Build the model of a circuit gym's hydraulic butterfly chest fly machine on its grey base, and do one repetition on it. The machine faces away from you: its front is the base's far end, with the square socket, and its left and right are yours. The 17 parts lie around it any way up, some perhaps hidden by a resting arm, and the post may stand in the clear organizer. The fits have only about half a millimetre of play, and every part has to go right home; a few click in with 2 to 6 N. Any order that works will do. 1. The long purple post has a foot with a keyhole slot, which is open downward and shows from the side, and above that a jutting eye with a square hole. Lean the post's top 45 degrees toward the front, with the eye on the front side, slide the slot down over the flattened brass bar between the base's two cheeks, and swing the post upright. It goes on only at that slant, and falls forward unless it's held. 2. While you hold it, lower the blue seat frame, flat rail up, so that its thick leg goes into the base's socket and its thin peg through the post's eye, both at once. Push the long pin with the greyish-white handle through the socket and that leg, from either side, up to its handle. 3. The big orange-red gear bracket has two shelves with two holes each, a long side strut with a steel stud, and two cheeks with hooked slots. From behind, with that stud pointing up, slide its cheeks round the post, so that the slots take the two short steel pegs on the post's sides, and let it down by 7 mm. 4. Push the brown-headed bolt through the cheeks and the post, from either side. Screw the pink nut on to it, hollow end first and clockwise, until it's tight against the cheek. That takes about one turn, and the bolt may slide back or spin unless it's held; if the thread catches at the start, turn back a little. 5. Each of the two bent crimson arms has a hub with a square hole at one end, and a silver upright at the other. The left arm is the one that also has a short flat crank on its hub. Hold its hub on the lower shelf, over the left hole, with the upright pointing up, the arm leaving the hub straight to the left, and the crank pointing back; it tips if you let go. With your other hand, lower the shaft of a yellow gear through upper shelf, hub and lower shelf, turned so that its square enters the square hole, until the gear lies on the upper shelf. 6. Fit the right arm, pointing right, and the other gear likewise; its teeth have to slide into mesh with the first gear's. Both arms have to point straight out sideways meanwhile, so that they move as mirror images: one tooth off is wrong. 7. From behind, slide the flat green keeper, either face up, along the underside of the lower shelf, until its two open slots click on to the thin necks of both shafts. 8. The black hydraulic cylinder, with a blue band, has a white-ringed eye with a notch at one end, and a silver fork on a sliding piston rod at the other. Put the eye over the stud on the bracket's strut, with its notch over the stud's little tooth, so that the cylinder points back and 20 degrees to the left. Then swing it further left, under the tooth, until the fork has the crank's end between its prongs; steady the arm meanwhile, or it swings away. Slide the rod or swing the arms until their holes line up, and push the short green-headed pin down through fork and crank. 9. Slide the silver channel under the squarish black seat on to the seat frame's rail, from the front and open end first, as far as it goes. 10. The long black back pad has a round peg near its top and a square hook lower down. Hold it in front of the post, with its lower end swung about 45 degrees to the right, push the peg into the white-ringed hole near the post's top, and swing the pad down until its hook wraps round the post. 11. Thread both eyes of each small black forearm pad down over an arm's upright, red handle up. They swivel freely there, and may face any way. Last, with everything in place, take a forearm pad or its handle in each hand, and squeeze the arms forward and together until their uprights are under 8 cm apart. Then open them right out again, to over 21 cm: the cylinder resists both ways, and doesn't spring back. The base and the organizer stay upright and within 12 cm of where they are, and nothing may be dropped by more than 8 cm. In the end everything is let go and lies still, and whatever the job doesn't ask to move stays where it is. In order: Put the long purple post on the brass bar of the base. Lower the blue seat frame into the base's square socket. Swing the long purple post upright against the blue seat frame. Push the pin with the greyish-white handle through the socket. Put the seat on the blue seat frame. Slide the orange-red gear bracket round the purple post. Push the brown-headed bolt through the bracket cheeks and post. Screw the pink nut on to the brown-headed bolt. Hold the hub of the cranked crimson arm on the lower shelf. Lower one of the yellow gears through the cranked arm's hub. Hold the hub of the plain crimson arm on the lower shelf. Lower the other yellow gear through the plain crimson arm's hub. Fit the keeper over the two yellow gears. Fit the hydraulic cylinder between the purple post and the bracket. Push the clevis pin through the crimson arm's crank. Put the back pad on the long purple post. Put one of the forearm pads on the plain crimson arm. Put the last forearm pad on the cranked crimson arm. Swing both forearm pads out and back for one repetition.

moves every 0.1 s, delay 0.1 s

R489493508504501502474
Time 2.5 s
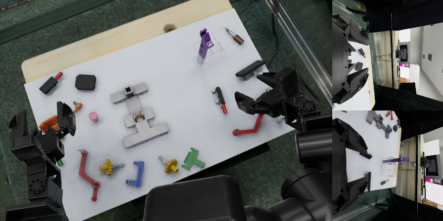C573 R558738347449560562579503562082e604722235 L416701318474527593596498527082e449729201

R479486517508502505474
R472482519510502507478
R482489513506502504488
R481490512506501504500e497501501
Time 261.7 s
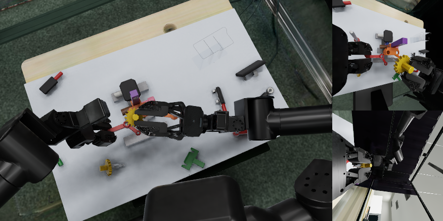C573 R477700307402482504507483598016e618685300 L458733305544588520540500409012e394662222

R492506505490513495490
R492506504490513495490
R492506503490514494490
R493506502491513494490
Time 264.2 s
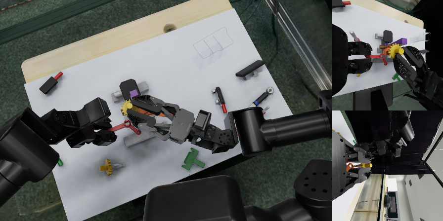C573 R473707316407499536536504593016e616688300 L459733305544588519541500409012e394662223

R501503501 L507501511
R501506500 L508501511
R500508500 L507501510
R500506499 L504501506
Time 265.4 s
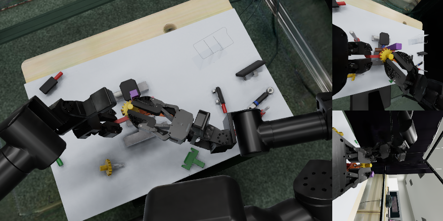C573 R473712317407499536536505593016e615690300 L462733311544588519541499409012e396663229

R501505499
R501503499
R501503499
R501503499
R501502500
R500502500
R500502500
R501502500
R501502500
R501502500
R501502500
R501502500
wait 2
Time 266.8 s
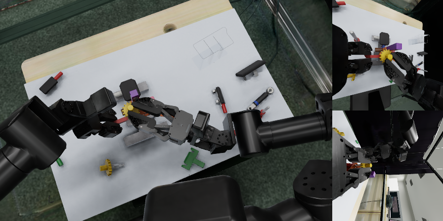C573 R473713316407499536536505593016e614691300 L462734311544588519541499409012e396663229

hold
R500505500
R500508500
R500509500
R500505500
R500504500
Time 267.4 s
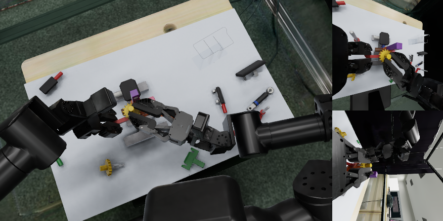C573 R473716317407499536536505593016e614692299 L462734311544588519541499409012e396663229

R500503500
R499504499 L500501500
R499505499
R500505500
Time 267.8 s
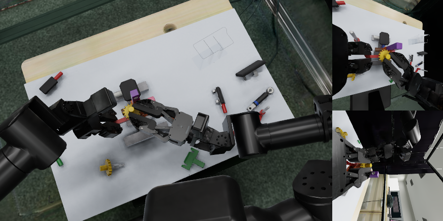C573 R473717316407499536536505593016e614692299 L462734311544588519541499409012e396663229

R500504500
R500503500
R500503500
hold
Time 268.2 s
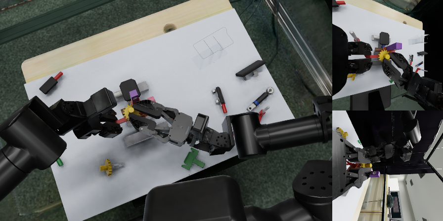C573 R473718316407499536536505593015e614693299 L462734311544588519541499409012e396663229

hold
hold
hold
R499503500500500499490 L500500500500500500518
R499505500 L500500500500500500518
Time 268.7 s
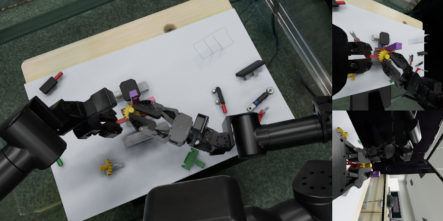C573 R473718316407499536536505593015e613693299 L462734311544588519541499409012e396663229

R499507500500500498490 L500500500500500500515
R500509500 L500500500500500500507
R500509500 L500501500
R501510500 L500502499
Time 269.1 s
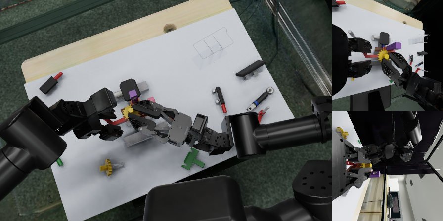C573 R473719316407499536536505593015e613693299 L462734311544588519541499409028e396663229

R501511500
R501512500
R502512500
R502511500
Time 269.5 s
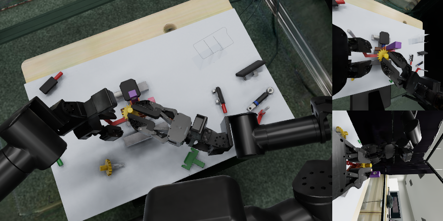C573 R472719316407498536535505593016e613694299 L463734311544588519541499409029e396663229

R502511500499500497490
R502511500499500497490
R502511500499500497490
R502511500
R502511500
R502511500
R502511500
R502511500
R502511500
R502511500
R502511500
R501505500500500499490
R500500500500500500490
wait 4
R500499500500501499490
R501497499501502498490
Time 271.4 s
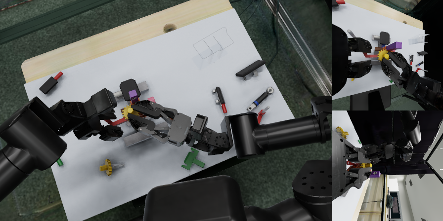C573 R472719316407498536536504593016e613694299 L462734310544588519541499409029e396663229

R501500499
R500502500
R499502500
R499502499
